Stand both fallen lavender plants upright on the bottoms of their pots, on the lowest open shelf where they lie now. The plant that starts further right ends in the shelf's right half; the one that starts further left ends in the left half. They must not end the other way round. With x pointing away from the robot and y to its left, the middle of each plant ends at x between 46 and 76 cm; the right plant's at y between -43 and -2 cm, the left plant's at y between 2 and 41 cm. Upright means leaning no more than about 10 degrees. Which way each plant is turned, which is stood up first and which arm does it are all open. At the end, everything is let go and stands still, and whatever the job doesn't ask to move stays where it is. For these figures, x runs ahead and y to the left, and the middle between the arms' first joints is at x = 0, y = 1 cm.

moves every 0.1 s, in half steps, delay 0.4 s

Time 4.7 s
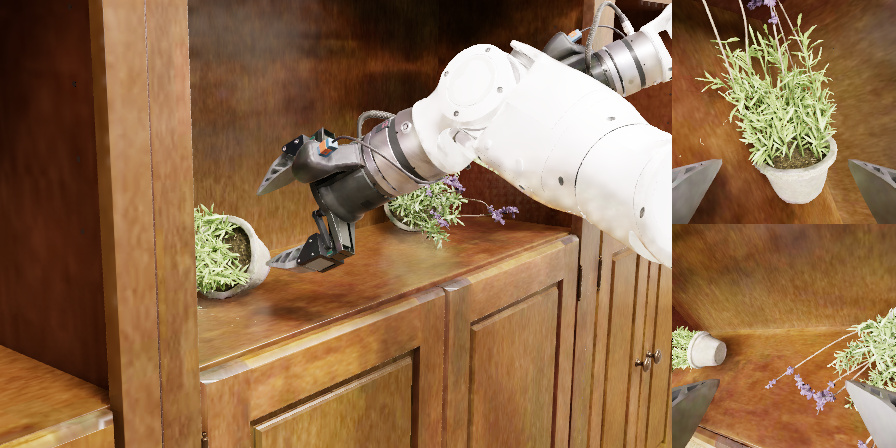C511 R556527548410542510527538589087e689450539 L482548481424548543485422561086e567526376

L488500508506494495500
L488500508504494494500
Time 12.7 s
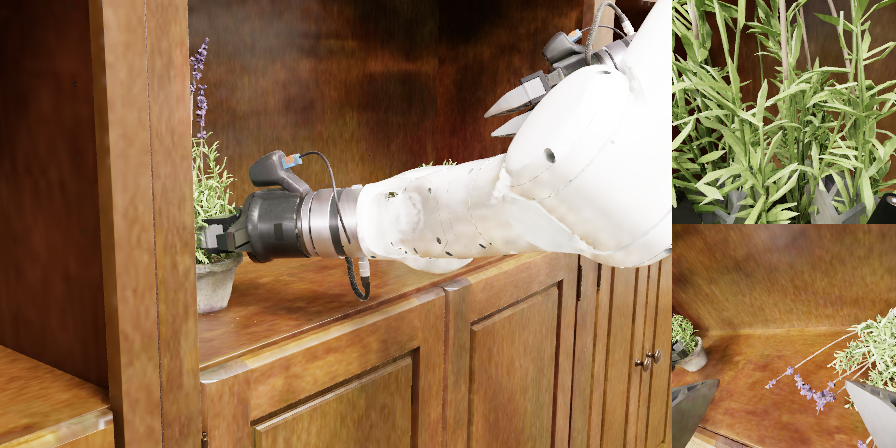C511 R556527548410542510527538589087e689450539 L457552488406512532532500595022e548519391

L500502500500500500530
L500502500500500500524
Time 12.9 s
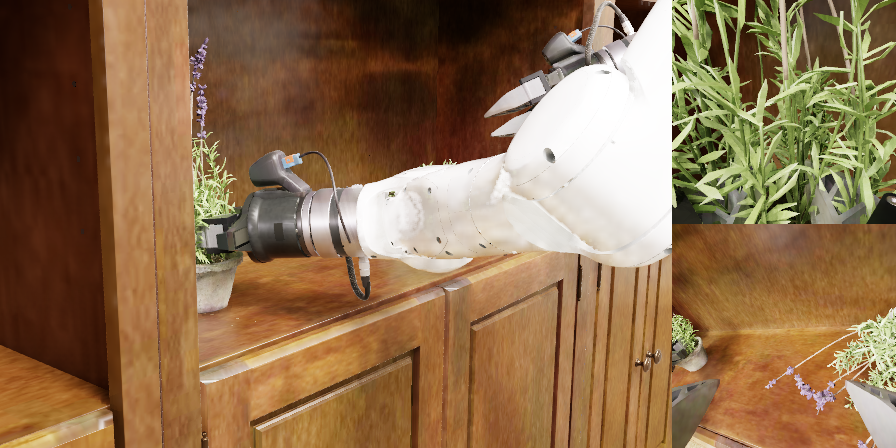C511 R556527548410542510527538589087e689450539 L457552488406512532532500595022e548519391

L500502500500500500506
hold
hold
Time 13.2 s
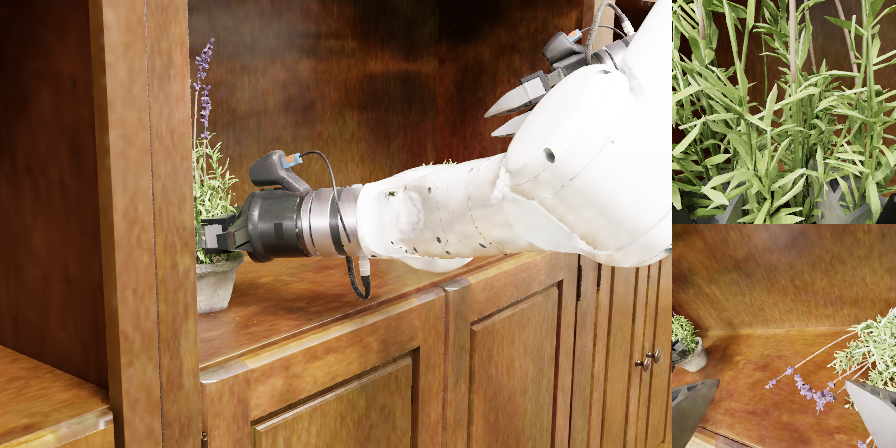C511 R556527548410542510527538589087e689450539 L457552488406512532532500595036e548519391

hold
L533476486500500500535
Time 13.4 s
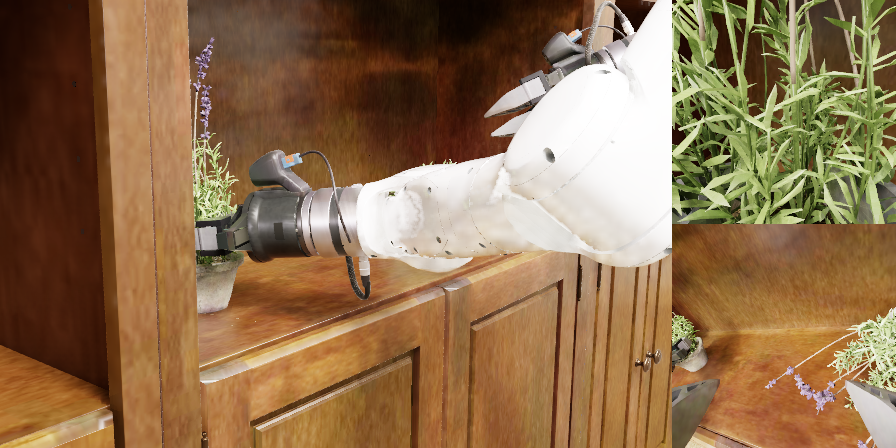C511 R556527548410542510527538589087e689450539 L457552488406512532532500595050e548519391

L565452470500500500535
L584442467502502499521
L585438469
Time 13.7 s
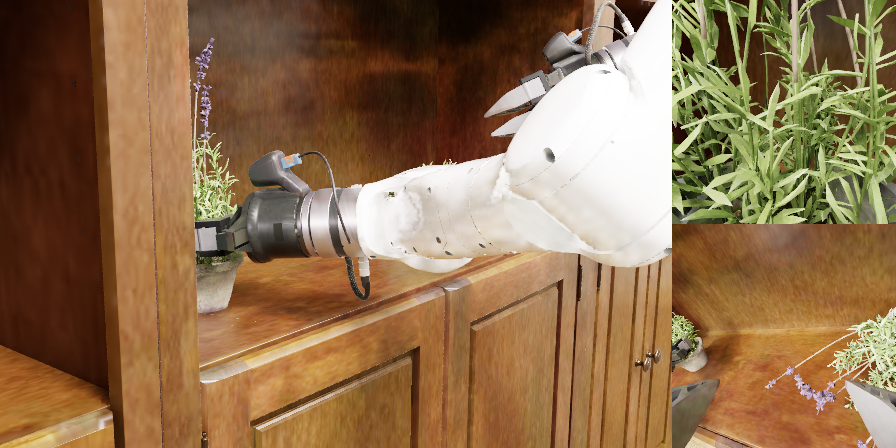C511 R556527548410542510527538589087e689450539 L456552488406512532532500595051e548519391

L582438468
L582438468
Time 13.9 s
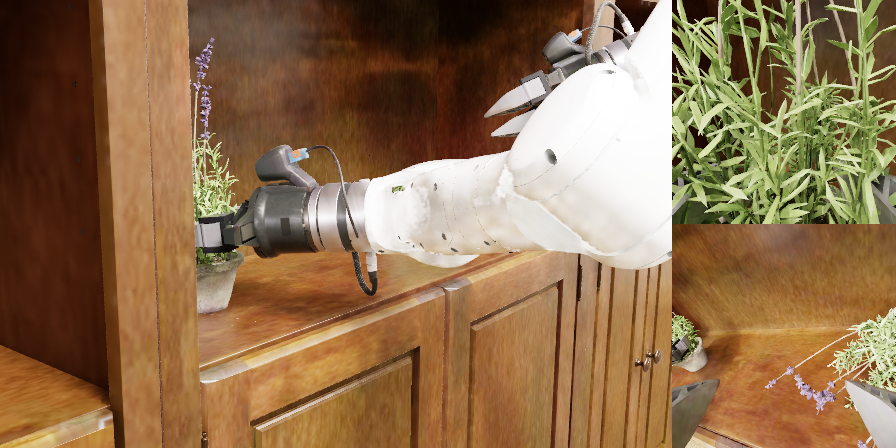C511 R556527548410542510527538589087e689450539 L460549486406512531532500595073e549519388

L549462482
L516486496
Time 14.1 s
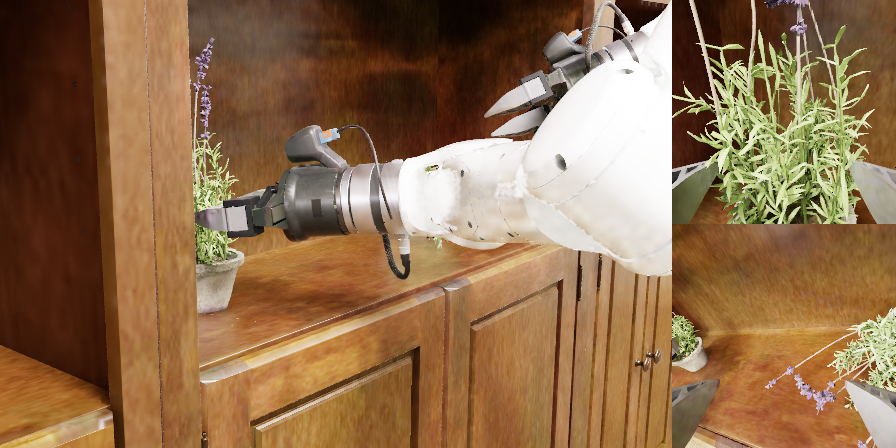C511 R556527548410542510527538589087e689450539 L469543482406512532532500595085e550518381

hold
L500502496
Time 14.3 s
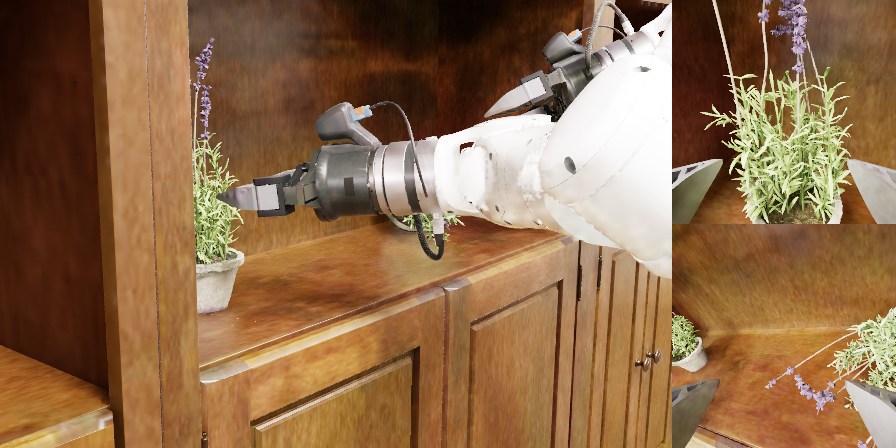C511 R556527548410542510527538589087e689450539 L477537479406512532532500595085e551518377

hold
hold
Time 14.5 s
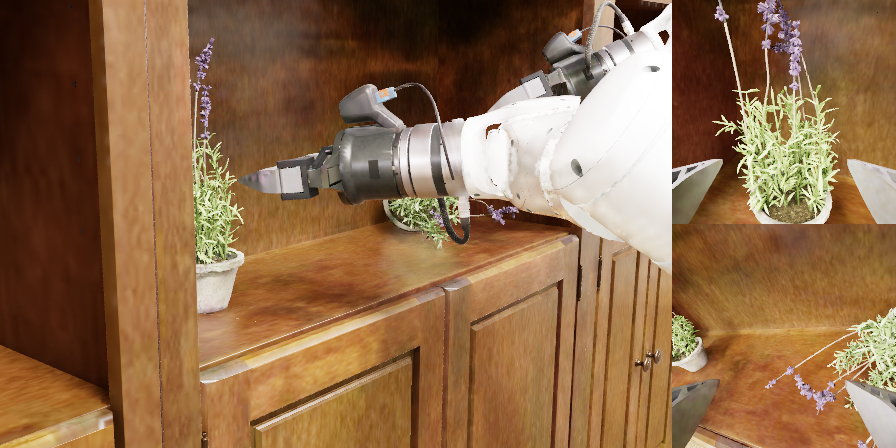C511 R556527548410542510527538589087e689450539 L481534478406512533533499594085e552517374

hold
hold
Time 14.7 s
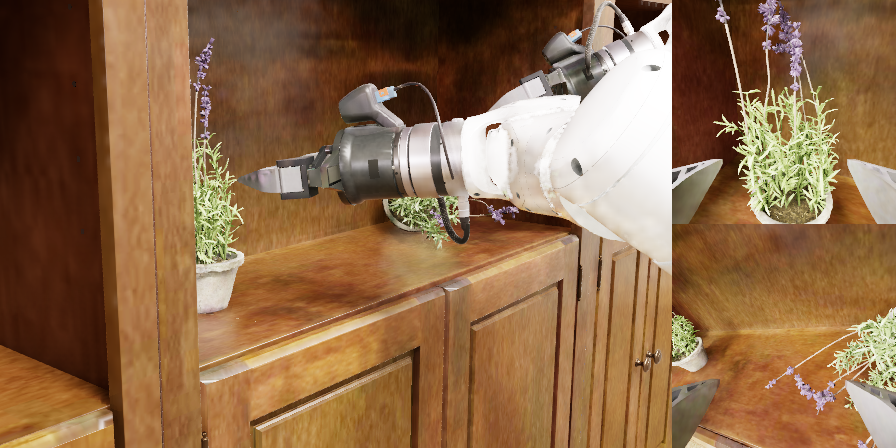C511 R556527548410542510527538589087e689450539 L481534478406512533533499595085e552517374

R513500505487510500500
R526500512476518501500
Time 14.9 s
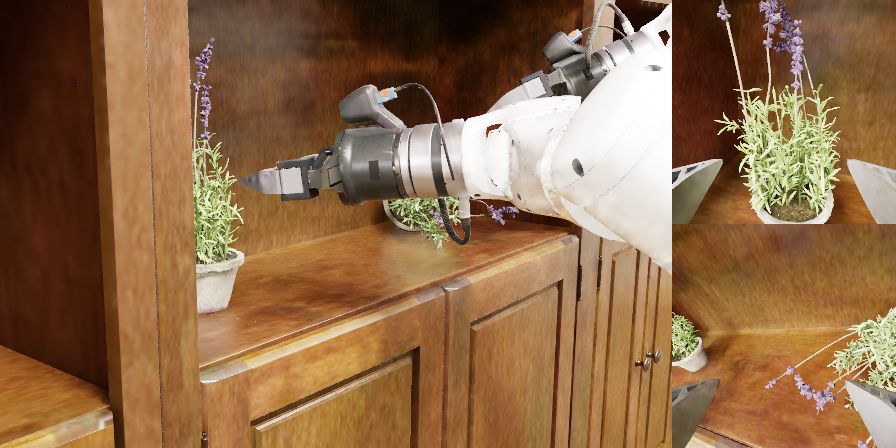C511 R556527548410542510527538589087e689449539 L481534477406512532533499595085e552517374

R529508514470520499500
R525512519470520499500
R517512525470522499500
R515514530470522499500
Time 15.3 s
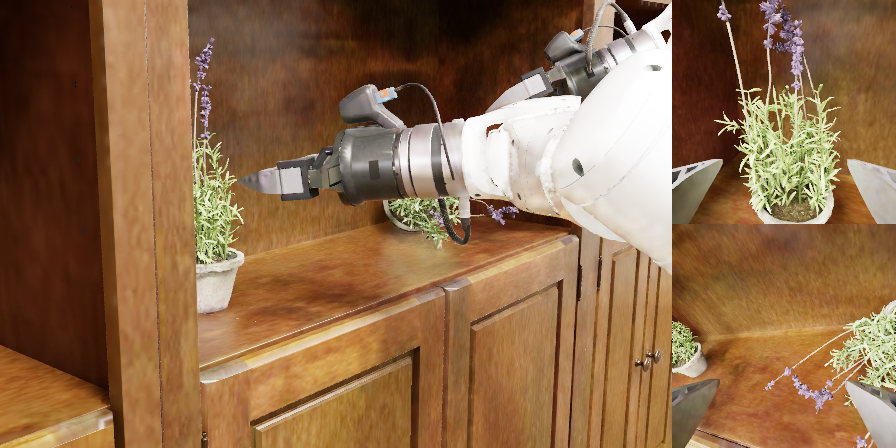C511 R557526549410542511531543585087e690448538 L481534477406512532532499595085e552517374

R508516538471522501500
R502518541471522501500
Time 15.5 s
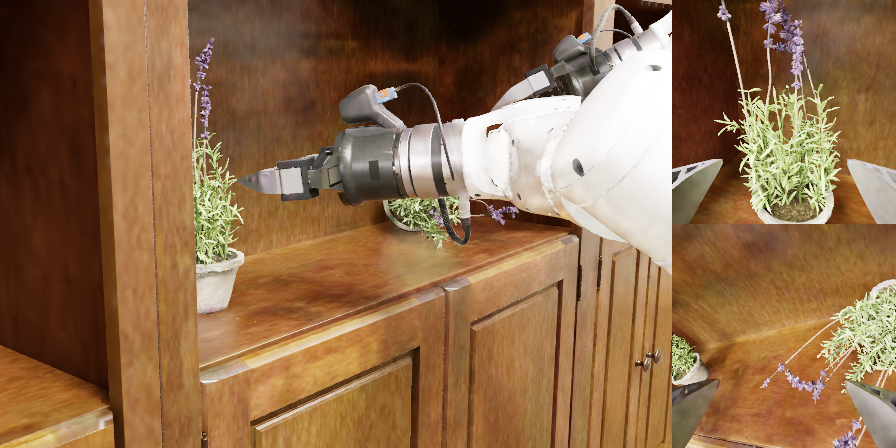C511 R560527551411544513537552577087e690446537 L481534477406512532532499595085e552517374

R496518546471522501500
R494520550471522501500
